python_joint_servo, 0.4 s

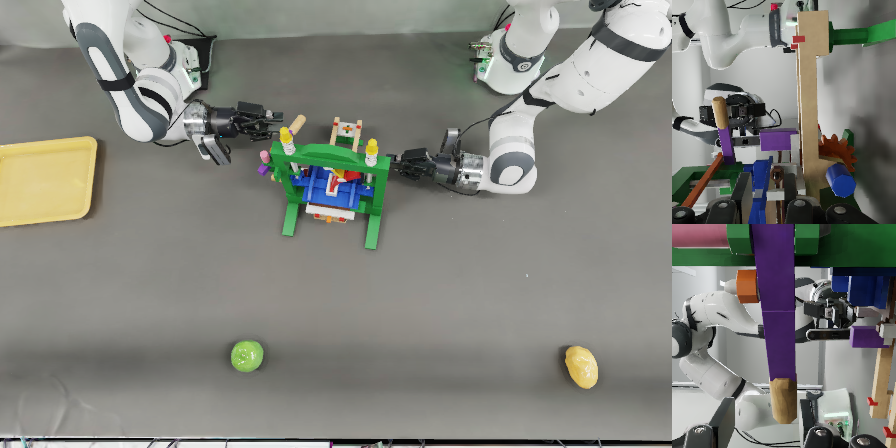R joints 61 6 -35 -162 120 94 -76, 283 -126 223, 4 100 2, 0 2 -100, 43. L joints 8 36 -23 -137 -89 104 -98, 342 142 120, -17 -99 0, 1 0 -100, 22. Camera 827 39 1061, -32 -4 -95, 0 100 -4
right.servo_j([1.072, 0.101, -0.616, -2.821, 2.099, 1.639, -1.321])
right.gripper.move(0.043)
left.servo_j([0.148, 0.633, -0.403, -2.389, -1.559, 1.809, -1.709])
left.gripper.move(0.022)

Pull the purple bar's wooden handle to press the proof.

right.servo_j([1.110, 0.140, -0.576, -2.770, 2.165, 1.685, -1.330])
